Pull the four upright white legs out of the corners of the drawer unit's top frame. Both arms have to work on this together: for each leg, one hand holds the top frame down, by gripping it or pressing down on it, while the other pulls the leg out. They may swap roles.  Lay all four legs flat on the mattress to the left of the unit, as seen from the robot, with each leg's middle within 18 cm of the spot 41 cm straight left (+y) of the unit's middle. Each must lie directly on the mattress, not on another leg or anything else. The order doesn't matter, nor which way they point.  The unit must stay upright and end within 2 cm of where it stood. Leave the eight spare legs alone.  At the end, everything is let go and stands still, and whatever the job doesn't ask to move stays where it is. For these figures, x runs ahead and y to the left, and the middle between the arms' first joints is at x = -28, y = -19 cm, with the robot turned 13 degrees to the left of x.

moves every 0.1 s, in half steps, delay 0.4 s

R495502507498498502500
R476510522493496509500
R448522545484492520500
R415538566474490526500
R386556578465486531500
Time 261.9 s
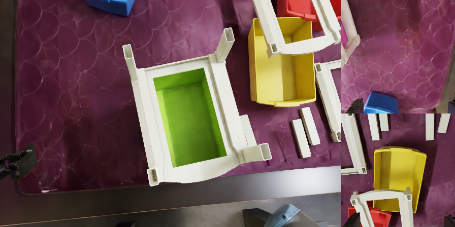C579 R618659283495588547401501489087 L416655262496586550400501492088

R355574581456484530500
R328590576448484527500
R307604563445484519500
R299614544445484511500
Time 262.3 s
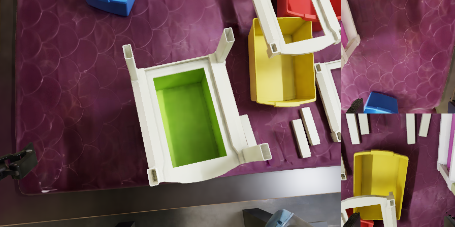C579 R605665294480592534402485484087 L416655262496586550400501492088

R305616521448486505500
R325608501454488500500
R361590490466490497500
R411558488480494496500
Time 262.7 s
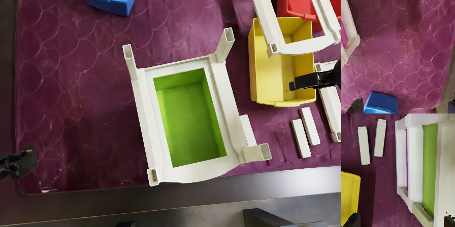C579 R572683305465594499408466483087 L416655262496586550400501492088

R459526494492498497500
R490506499
hold
hold
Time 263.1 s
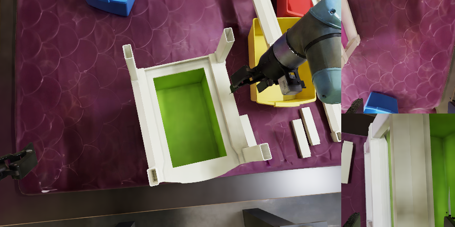C579 R546700305467591475408463485087 L416655262496586550400501492088

hold
L506504501500504500500
L527516506500514496500
L557532511499530492500
L588546514499546488500
L610554514503558486500
L627558509506570481500
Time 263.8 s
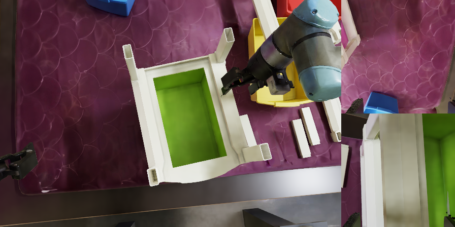C579 R545701305468591474408463486087 L417655262498586551400501494088

L638556498512576479500
L641550485518582478500
L640542473524582476500
L631532462528580475500
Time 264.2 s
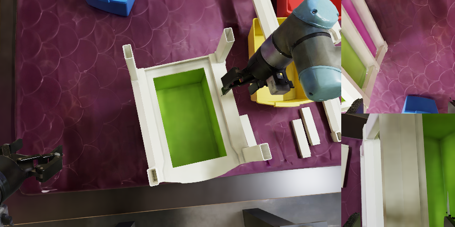C579 R544701305468591474408463486087 L436664264522585548404510527088

L618522451532576475500
L601512443534568475500
L583506440534560475500
L563502444528548477500
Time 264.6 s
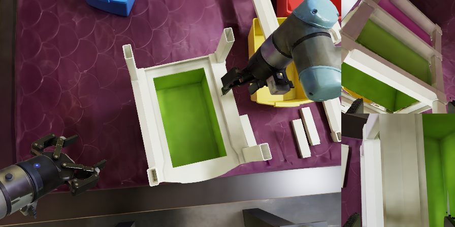C579 R544701305468591474408463486087 L461672261557572538432515572088

L544500456523536484500
L526498472515522489500
L511500487508510495500
L504500496
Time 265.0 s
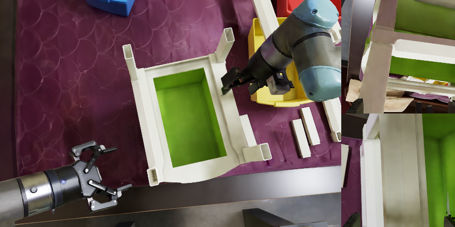C579 R544701305468591474408463486087 L477673250580555525467505594088

hold
hold
hold
hold
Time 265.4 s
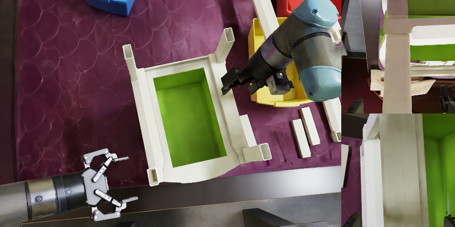C579 R544701305468591474408463486087 L480673247584550520476500597088

R495508492 L508506499500500500478
R489516487 L514512497500500500478
R484524479 L520518496500502500479
R484522481 L520520496
R486522479 L522520498
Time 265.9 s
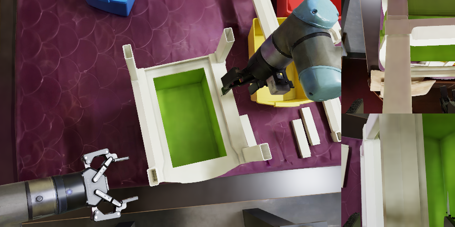C579 R544701305468591475408463486087 L480673247584550521476500597087

R488518483 L518518496
R489520485 L516514499
R489524489 L514510501
R489528489 L516510505
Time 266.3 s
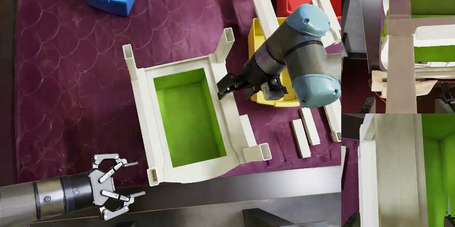C579 R542705301468591474408464486087 L484676246584550520477500597065

R489530491 L514512505
R489532491 L514512505
R489532491 L514512503
R489532489 L516512503
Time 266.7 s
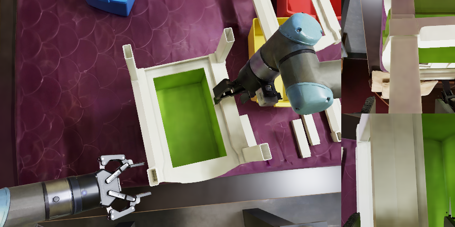C579 R540709299468591475408464486087 L487678246584550520477500597065

R491524491 L512510501
R493516495498500500460 L510508503498500500460
R498508496498500500460 L508506501498500500460
R500504498500500500460 L506506501498500500460
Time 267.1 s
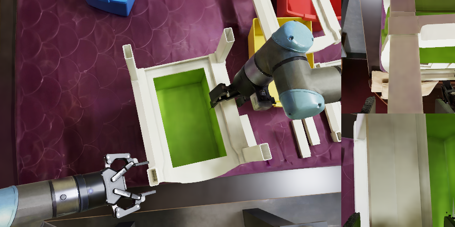C579 R538715298468591475408464486087 L489680247584550520477500597065

R500500498500500500471 L502502500500500500477
R500500498500500500473 L500504500500500500485
R500500498500500500473 L500504500500500500485
R500500498500500500473 L500504500500500500485
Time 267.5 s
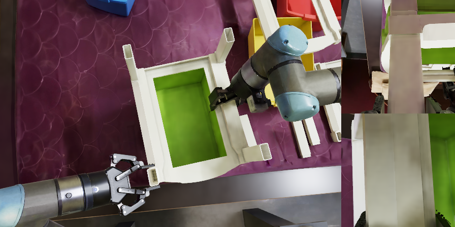C579 R537717297468591474408463486067 L491681247584550520477500597039

hold
L500498500
L500492500
L500480500
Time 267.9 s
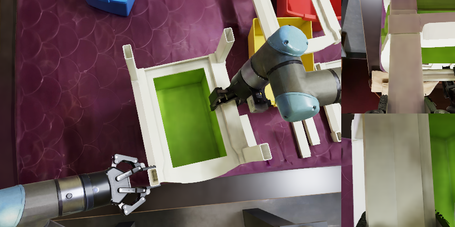C579 R537717297468591474408464486067 L491681247585549520477500597039

L500470500
L500464500
L500478500
L490484499
L480490496
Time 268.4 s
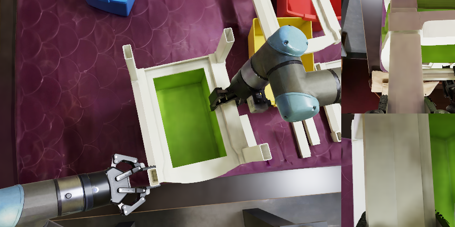C579 R537717297468591474408464486067 L491678247584550520477500597039

L471484495
L471484493
L473486494
L477486494
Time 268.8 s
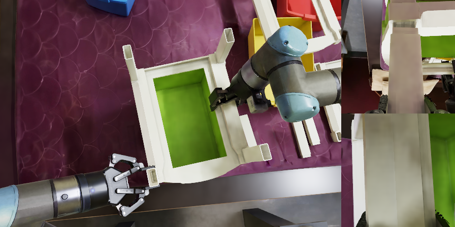C579 R537717297468591474408463486067 L490674247584550520477500597039

L482486496
L482486496
L484488497
L486488497
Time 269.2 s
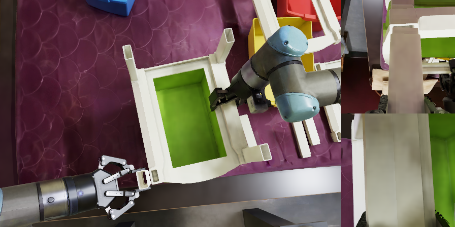C579 R537717297468591474408463486067 L485672246584550520477500597039

L488488497
L488490497
L488492497
L490492499
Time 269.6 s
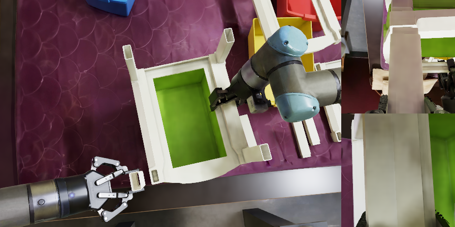C579 R537717297468591474408463486067 L482670245584550520477500597039

L490492499
L492492499
L492494499
L494494499
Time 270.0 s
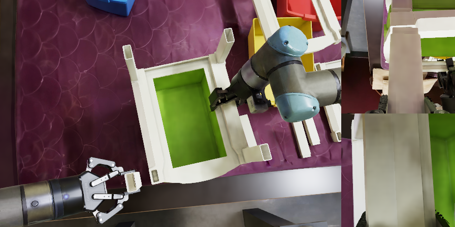C579 R537717297468591474408463486067 L480669244584550520477500597039

L494496499
L496496498
L496496498
L496494498
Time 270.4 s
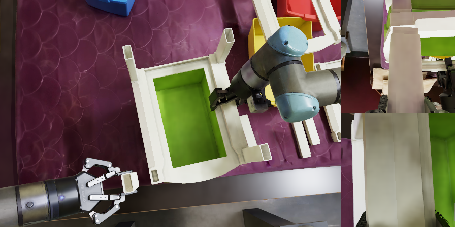C579 R537717297468591474408463486067 L479667244584550520477500597039

L494494499
L494496501
L496496500
L496496500
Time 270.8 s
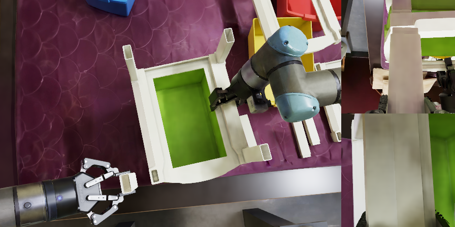C579 R537717297468591474408463486067 L478667244584550520477500597039

L496496498
L494496499
L496496498
L496496500
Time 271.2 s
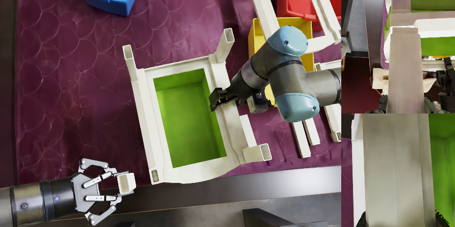C579 R537717297468591474408463486067 L477666244584550520477500597039

hold
hold
hold
hold
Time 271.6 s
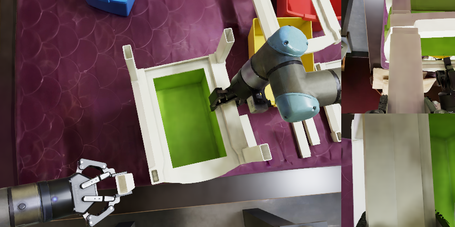C579 R537717297468591474408463486067 L476666244584550520477500597039

L497504506498498502490
L490518525490492505490
L481540554477484510490
L467566583465474513490
L453592605455466518490
L436618618448460523490
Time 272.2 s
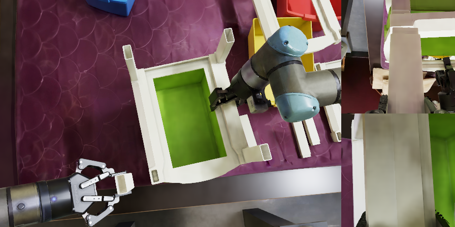C579 R537717297468591474408463486067 L476666245584551520476501597039

L421642624440456527490
L403664623434452530490
L388686612433448532490
L372702598431446534490
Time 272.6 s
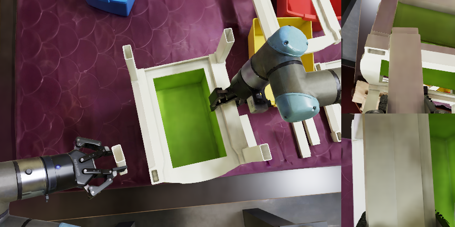C579 R537717297468591474408463486067 L468681262574564521457521588039

L362716575431446538490
L354722551431446540490
L352726525433448540490
L354720503435452540490
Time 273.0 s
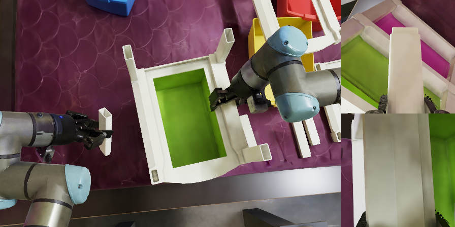C579 R537717297468591474408463486067 L449713283554584509427540556039

L362708482439458540490
L372692465445464537490
L385672454453468534490
L401650449458474530490
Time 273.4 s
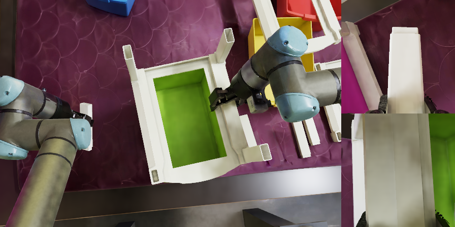C579 R537717297468591474408463486067 L422753289532594485406534511039

L422620453466480525490
L442590459476486518490
L465554473485492511490
L485524485492496505490
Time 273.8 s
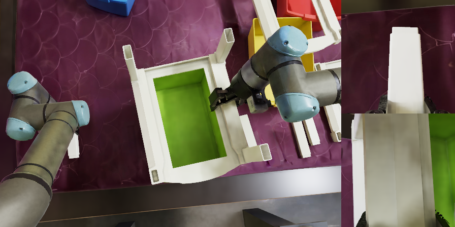C579 R537717297468591474408463486067 L401785282517591461402511484039

L496506496
hold
hold
hold
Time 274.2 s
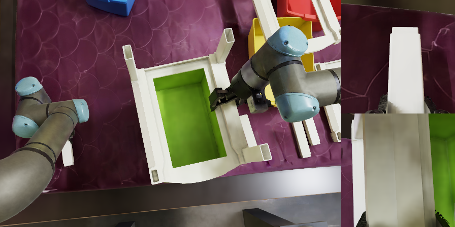C579 R537717297468591474408463486067 L393797277512587451403500477039

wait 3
L500512500
L500524500
L500532500
L500530500
L500518502
L500514502
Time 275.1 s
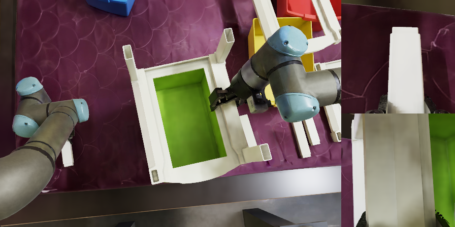C579 R537717297468591474408463486067 L393799277512586451403500477039

L500512502
L500512500500500500527
L500508502500500500527
L500504502502500500527
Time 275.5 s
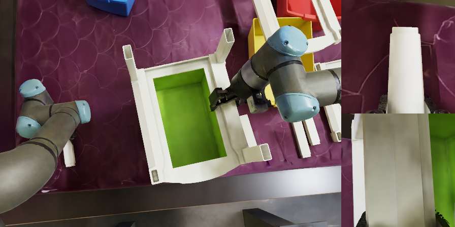C579 R537717297468591474408463486067 L393803277512586451403500477039

L500502500502500500517
L500492500
L500482500
L500470502
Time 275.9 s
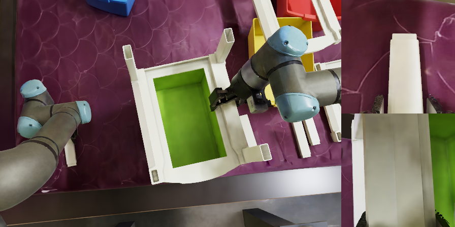C579 R537717297468591474408463486067 L393805277512586451403500477062

L500466502
L500462502
L500464500
L500470500
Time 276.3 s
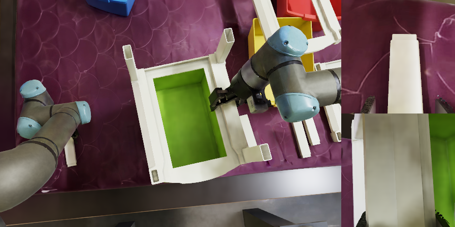C579 R537717297468591474408463486067 L393803276512587451403500476066

L500482502
L500492502
hold
hold
